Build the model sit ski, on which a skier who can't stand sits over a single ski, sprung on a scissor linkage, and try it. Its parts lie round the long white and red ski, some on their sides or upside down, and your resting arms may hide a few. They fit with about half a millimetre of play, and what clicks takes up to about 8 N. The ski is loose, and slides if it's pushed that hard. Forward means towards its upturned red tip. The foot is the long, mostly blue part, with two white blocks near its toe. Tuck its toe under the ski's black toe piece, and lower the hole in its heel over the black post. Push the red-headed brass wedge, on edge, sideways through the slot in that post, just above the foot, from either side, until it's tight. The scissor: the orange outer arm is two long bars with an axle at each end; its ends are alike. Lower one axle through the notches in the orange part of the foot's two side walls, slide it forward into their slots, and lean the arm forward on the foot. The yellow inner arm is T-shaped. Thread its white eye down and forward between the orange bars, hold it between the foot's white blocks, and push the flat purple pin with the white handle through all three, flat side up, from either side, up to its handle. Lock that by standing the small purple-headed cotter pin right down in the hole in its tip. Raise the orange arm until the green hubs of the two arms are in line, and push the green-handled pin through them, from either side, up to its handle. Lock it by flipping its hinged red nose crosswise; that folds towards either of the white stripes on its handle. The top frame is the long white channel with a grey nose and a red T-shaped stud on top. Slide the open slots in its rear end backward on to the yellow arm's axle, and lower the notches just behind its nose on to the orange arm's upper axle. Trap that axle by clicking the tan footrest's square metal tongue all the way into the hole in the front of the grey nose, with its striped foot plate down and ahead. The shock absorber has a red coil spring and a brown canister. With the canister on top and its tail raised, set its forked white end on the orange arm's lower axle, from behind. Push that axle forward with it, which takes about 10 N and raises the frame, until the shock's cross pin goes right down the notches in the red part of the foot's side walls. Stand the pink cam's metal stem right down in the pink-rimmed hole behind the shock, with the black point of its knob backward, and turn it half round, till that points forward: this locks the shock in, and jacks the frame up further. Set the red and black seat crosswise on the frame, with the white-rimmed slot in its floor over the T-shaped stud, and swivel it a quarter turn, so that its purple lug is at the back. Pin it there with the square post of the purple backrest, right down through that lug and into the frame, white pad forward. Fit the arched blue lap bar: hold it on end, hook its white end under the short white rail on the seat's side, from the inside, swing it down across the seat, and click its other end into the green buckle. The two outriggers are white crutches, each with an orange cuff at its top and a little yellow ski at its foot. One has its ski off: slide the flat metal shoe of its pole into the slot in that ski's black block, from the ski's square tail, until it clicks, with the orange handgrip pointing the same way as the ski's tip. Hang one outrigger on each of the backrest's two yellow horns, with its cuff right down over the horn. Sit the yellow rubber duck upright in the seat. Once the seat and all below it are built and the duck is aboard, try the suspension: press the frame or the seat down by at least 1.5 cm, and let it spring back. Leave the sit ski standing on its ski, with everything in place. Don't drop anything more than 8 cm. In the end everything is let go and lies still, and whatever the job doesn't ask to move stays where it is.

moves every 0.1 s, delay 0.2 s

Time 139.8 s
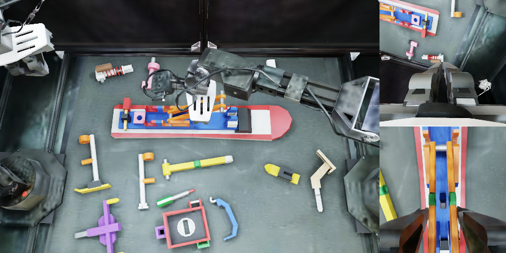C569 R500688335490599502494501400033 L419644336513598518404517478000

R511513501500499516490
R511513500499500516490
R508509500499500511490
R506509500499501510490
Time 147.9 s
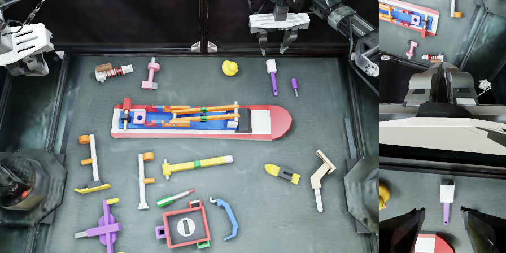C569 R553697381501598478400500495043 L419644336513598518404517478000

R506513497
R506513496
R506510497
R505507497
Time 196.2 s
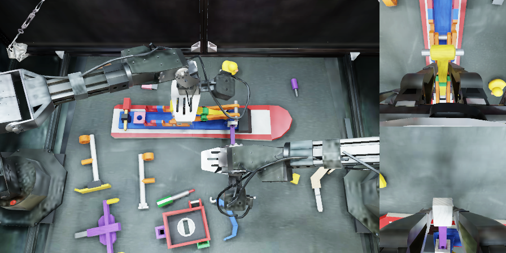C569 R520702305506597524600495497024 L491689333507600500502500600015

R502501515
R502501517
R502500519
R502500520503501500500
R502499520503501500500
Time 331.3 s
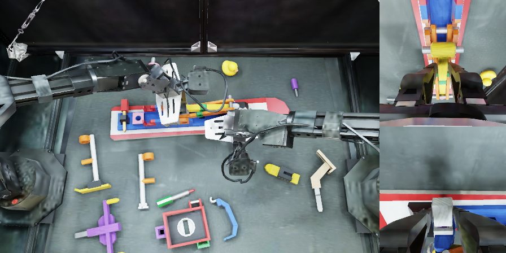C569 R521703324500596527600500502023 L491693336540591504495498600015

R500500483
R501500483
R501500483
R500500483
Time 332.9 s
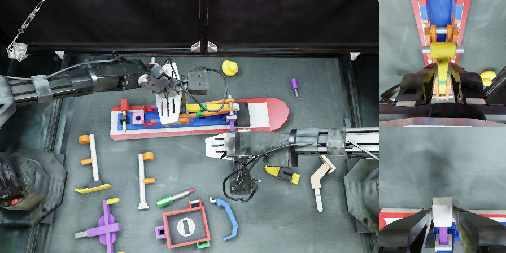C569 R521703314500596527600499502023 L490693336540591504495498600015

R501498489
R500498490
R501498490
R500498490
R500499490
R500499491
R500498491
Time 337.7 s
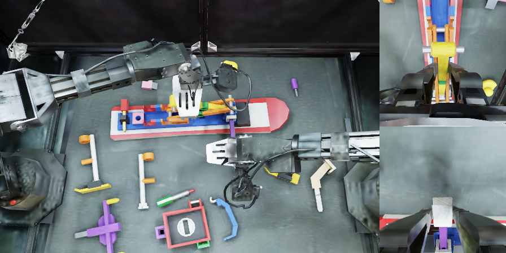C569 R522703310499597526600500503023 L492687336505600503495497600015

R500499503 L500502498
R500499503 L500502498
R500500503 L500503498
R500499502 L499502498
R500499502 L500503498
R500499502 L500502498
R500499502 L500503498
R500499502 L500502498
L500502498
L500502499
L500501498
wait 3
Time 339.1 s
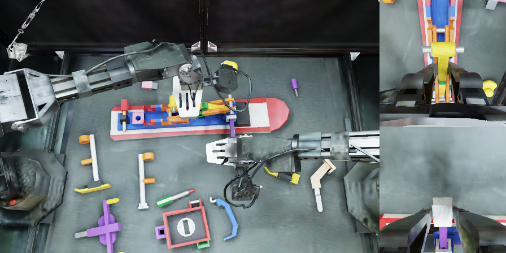C569 R521703311499597526600500503023 L492687336504600503495497600015

hold
L500501498
L500502498
L499503497
L499504497
L499504497
L498504496
L498503497
L498502497
L498502497
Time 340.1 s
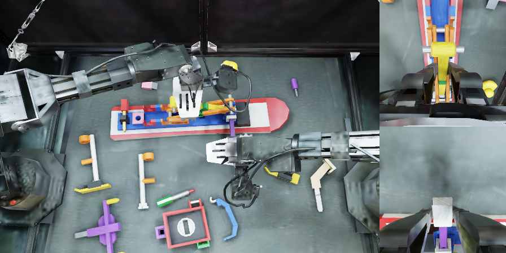C569 R521703311499597526600500503023 L492688336505600503495497600015

L498502497
L499501497
L499501497
L498501497
L498502497
L499501497
L499501497
L498502497
R500500502500500500506 L498502497499500500506
R500500505 L499501497
R500499507 L498501497
R500499508 L498501497
R499500508 L499501497
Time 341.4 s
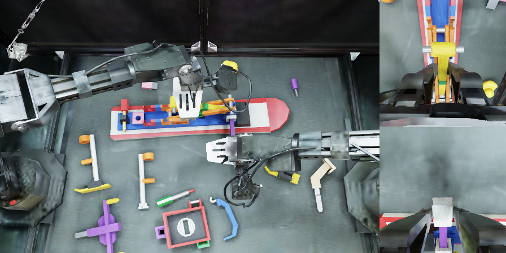C569 R522703312499597526600500503024 L492688336505600503495497600015

R499499510 L499501497
R500500511 L498501497
R500499513 L499501497
R500499513 L498501497
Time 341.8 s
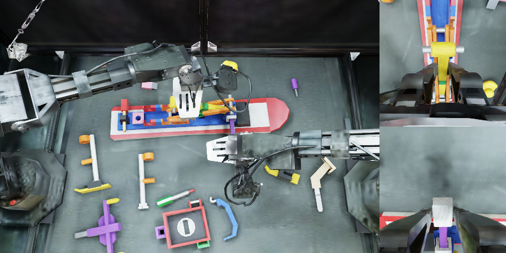C569 R522703312499597525600500504024 L492688336505600503495497600015

R500499512 L499501497
R499499512 L499501497
R499499512 L499501497
R499498512 L498501497
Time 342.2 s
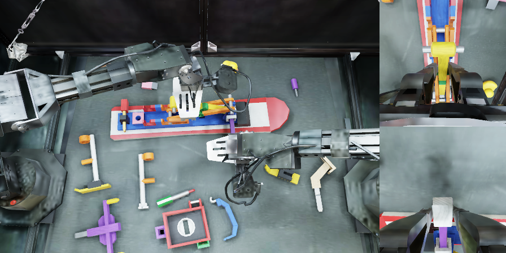C569 R522703312499597525600500504024 L492688336504600503495497600015

R500499512 L499500497
R499499512 L499499498
R499499511 L500498498
R499499510 L501498497
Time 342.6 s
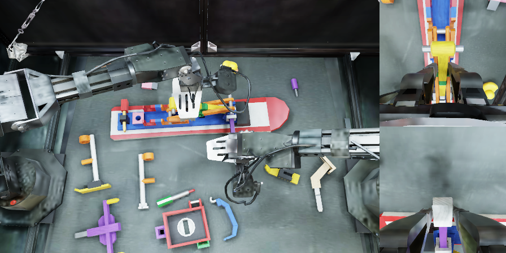C569 R522703313499597525600500504024 L491689336504600503495497600015

R499499510 L501498497
R500499510 L501498497
R499499510 L500498497
R499499510 L500498497
R500500509 L501497498
R500500509 L501497497
R500500509 L501497497
R500500509 L501497497
R500500509 L501497498
R500500509 L501497498
R500501505 L501498498
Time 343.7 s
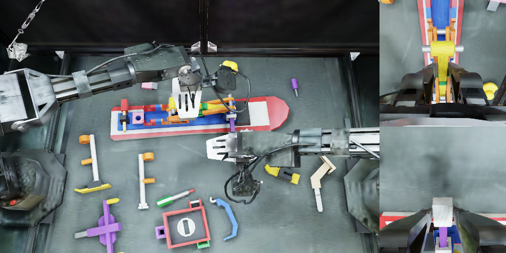C569 R522703314499597526600500503024 L491689336504600503494498600015

R501501503 L502498497
R501502501 L503498498
R501502502 L503497497
R500501502 L503497497
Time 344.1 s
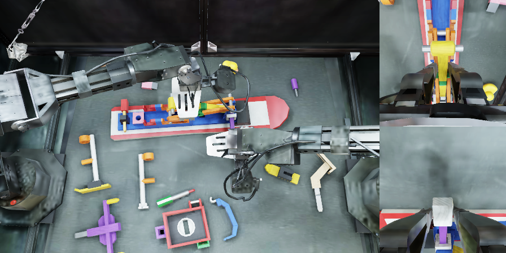C569 R521702315499597526600501503024 L491689336503600503494498600015

R501502501 L502497497
L502498497
L502498498
L502498497
R501501501 L502498498
R500501502 L502498497
L502498498
R500502501 L502498498
R501501501 L502497498
L502498498
R501501501 L501499499500500500490
R501501501 L500500500
R501502500 L500501500500500500521
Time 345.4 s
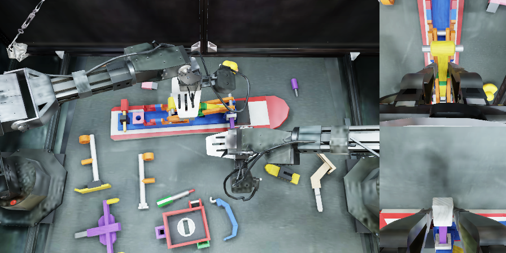C569 R521702315499597526600500503024 L491689336503600503494498600015

R500502497 L500500500500500500521
R500502493 L500499500500500500515
R500502493
R500502492
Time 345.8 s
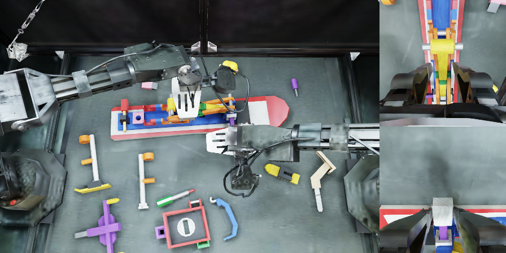C569 R521702317499596527600501502024 L491689336504600502494498600034

R500501493
R501502492
R499501492
R500502493
R501502492
R500502492
R500502492
R500501492
R500502492
R500502491
R500502491
R501502491
R500502491
R500502491
R500502492
R501502492 L499505500
R500502492 L498510501
R500502491 L496514500
R500502491 L495515500
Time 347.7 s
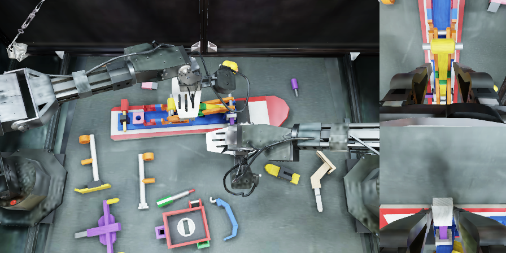C569 R521702317499596527600501502024 L491690336504600502494498600034

R500502491 L495512501
R500502491 L495511501
R500502492 L497510501
R500502492 L497511502
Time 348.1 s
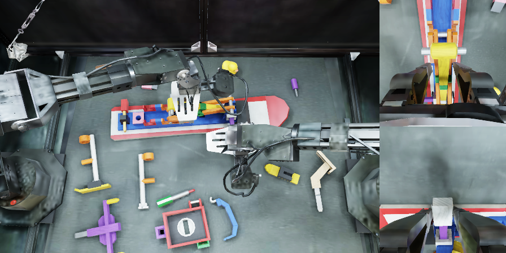C569 R521702317499596527600501502024 L490693336505600503494498600034

R500502492 L496513501
R500502492 L496515501
R501502492 L496516501
R500502492 L496513501
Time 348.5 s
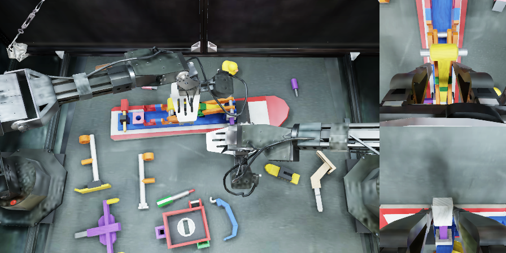C569 R521702317499596527600501502024 L490694336506600503494497600034

R500502492 L496511501
R500502492 L496510501
R500502492 L495510502
R500502492 L496510501
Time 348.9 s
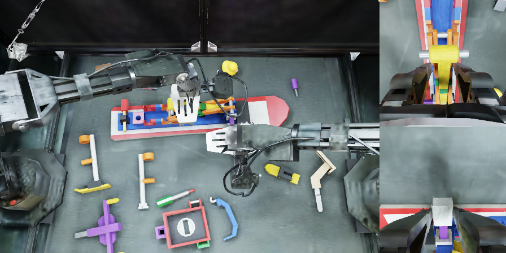C569 R521702317499596527600501502024 L490695336506600503494497600034

R500502492 L496510501
R500502493 L495510501
R500502493 L495509501
R500502493 L495509502
R500502494 L496508501
R500502493 L496509501
R501502494 L496508501
R501502494 L496508501
R500502494 L496508501
R501502493 L496508501
R500502494 L496508501
R501502493 L497507502
R501502494 L498505502
R501502493 L498504501
R500502494 L498505501
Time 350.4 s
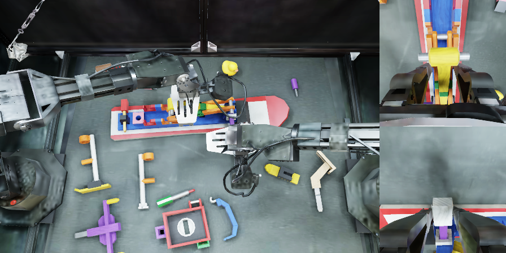C569 R521702317499596527600501502024 L490696336505600503494497600034

R501502494 L498504502
R500501494 L497505502
R500502494 L498505501
R500502494 L497505501
R500502494 L498505501
R501502494 L498504502
R500502494 L498505501
R500502494 L498505501
R501501495 L498504502
R501501495 L497505502
R501502497500500500490 L498504502
R501502500 L498504502
R501502503500499500490 L498504502
R502502506 L498505501
R501501508 L497505502
R501501510 L498504502
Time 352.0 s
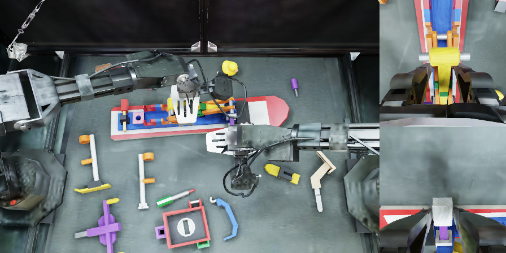C569 R521702317499596527600501502023 L490696336505600503494497600034

R501501511 L498505501
R501501512 L498504501
R500501513 L498504502
R500500514 L498505501
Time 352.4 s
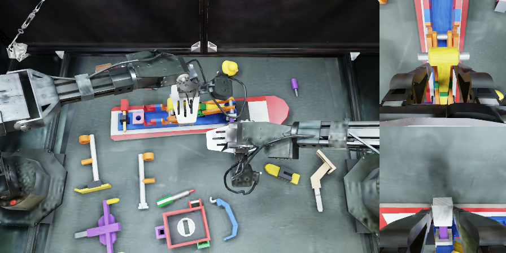C569 R522703319499597526600501503023 L490696336505600503494498600034

R500499515 L498504501
R500499515 L498505501
R501499515 L498505501
R500499515 L498504501
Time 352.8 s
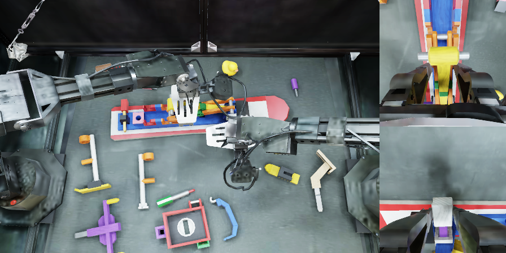C569 R521703321499597526600501503023 L490696336505600503494498600034

R500499515 L498504500
R500499514 L498505501
R501500514 L498504501
R500499514 L498505501
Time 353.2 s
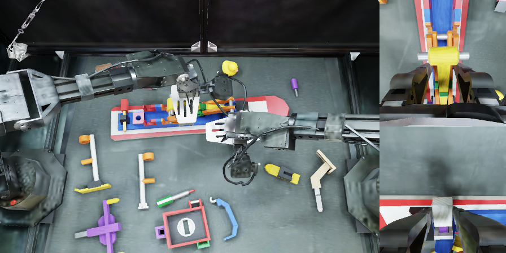C569 R521703324499597526600501503023 L490696336505600503494498600034

R500499512 L498505501
R501499510 L498505501
R501499507 L498504501
R501499507 L498503501
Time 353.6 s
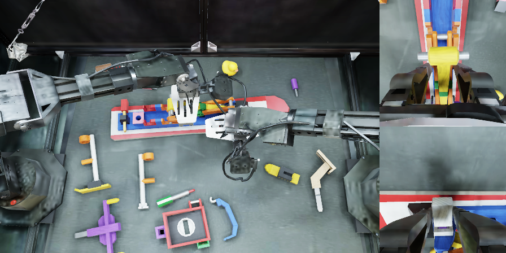C569 R521703326499597526600501503023 L490696336505600503494498600034

R501500506 L498505501
R501499507 L498505501
R501500506 L498505501
R501500506 L498504501
R500499507 L498505501
R501500506 L498504501
R501500506 L498504501
R501499507 L498505501
R501500506 L498503502
R501499507 L498504501
R501500506 L498504501
R501500508 L498504501
R501499509 L498504501
R501500510 L498505501
R500499510 L498504501
R501499510 L498504501
R501499509 L498504501
R501499508 L498504501
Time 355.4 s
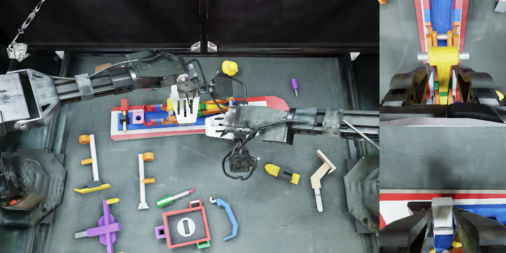C569 R521703327498597526600501503023 L490696336505600503494498600034

R500499507 L498505501
R501500507 L498505501
R501499507 L498504501
R501499507 L498505501
R501499507 L499504501
R501499507 L498504501
R501499507 L498504501
R501499507 L498505501
R501499506 L498504501
R501499506 L498504501
R501499506 L498504501
R501499506 L498504501
R502500505 L498504501
R501499506 L498505501
R500500502 L498491501
R500500499 L497478501
L498479502
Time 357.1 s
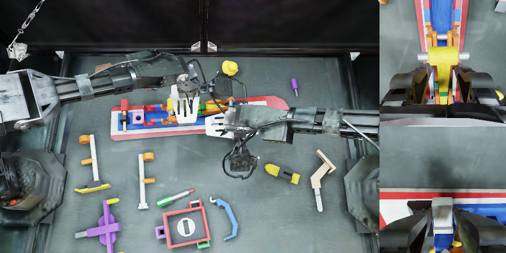C569 R521703327498597526600501503023 L490696336504600502494498600034

R500500499500500500514 L503470503
R500500499500500500511 L504466502502500497500
R500500499500500500507 L504462503502500496500
R497500493 L505470502502500496500
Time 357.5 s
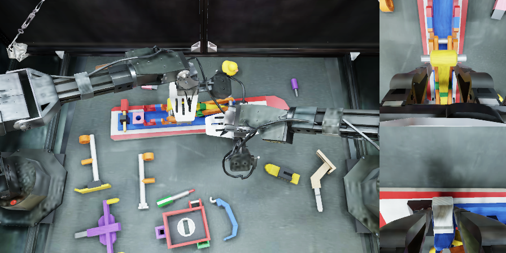C569 R522703329499596526600501502034 L488692335500600501494499600034

R497501491 L505472502502500496500
R496500491 L504474502502500497500
R496500491 L504474502501500497500
R497501490 L504475502501500496500
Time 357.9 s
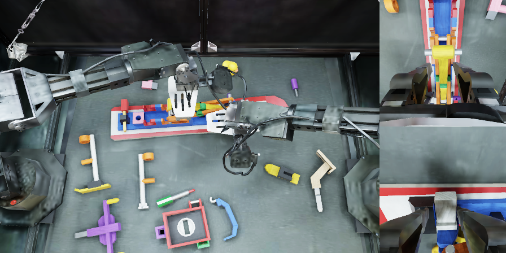C569 R522703329499596526600501502034 L488687335500600501494499600034

R496500491 L504476501502500496500
R496500491 L503476502502500496500
R496500491 L504476502502500496500
R496500491 L504478502501500496500
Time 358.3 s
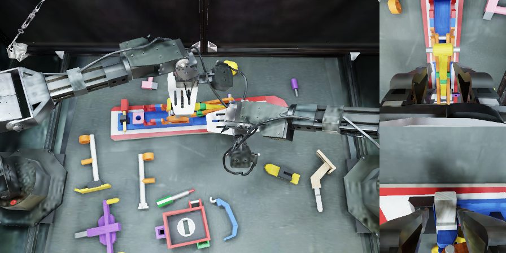C569 R522703329499596526600501502034 L488683335500600501494499600034

R496499491 L504481502502500496500
R496499491 L504483502502500496500
R496499491 L504484502502500496500
R496500491 L504485501501500497500
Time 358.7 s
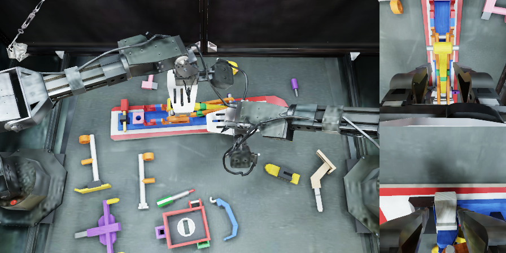C569 R522703329499596526600501502034 L488682336501600501495499600034

R497500490 L503485502501500497500
R496499492 L503486502502500497500
R497499493 L504487502502500496500
R498499494 L504487502502500496500
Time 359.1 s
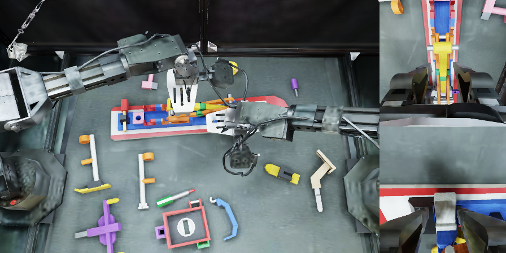C569 R522703329499596526600501502034 L488681335500600501495499600034

R498499494 L504487501501500496500
R498499494 L502487502501500497500
R498500494 L503487501501500497500
R497499494 L503487501501500497500
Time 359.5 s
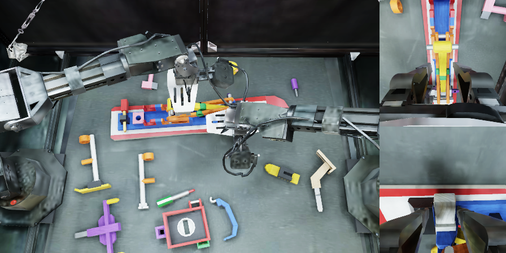C569 R522703329499596526600501502034 L488681336501600501495499600034

R498500495 L503486501502500497500
R499500497 L503487502502500497500
L503487501501500497500
L503487502501499497500
L504487501501500496500
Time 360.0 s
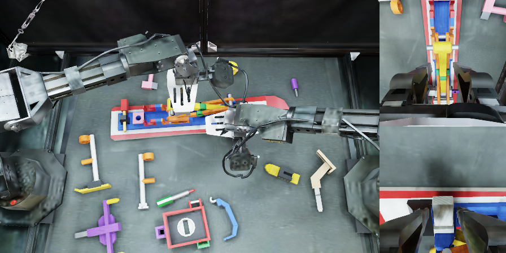C569 R521703328499596526600501503034 L488681336500600501495499600034

L504487501502500496500
L504487501502500497500
L502488501501500497500
L502488501501499497500
